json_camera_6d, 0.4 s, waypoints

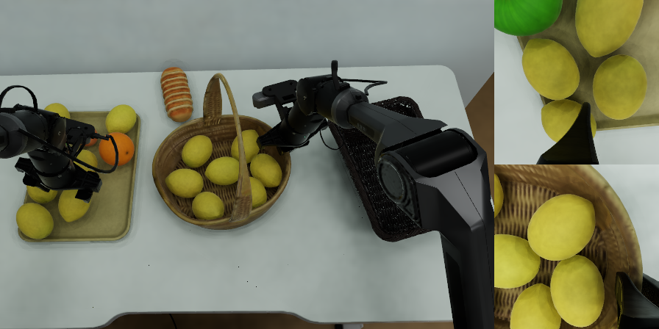R 76 -35 905, -16 38 91, 91 -30 28, 8. L -337 48 827, -14 44 89, 96 26 3, 70. Camera 849, 2 -47 -88
{"right": {"position": [0.076, -0.035, 0.905], "rotation": [-0.377, -0.877, 0.297, 0.912, -0.296, 0.283], "gripper": 0.008}, "left": {"position": [-0.337, 0.048, 0.827], "rotation": [0.222, -0.860, 0.460, 0.964, 0.263, 0.026], "gripper": 0.070}}

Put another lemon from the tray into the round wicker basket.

{"right": {"position": [0.080, -0.027, 0.906], "rotation": [-0.379, -0.868, 0.321, 0.913, -0.296, 0.280], "gripper": 0.000}, "left": {"position": [-0.342, 0.070, 0.876], "rotation": [0.224, -0.859, 0.460, 0.963, 0.267, 0.029], "gripper": 0.070}}
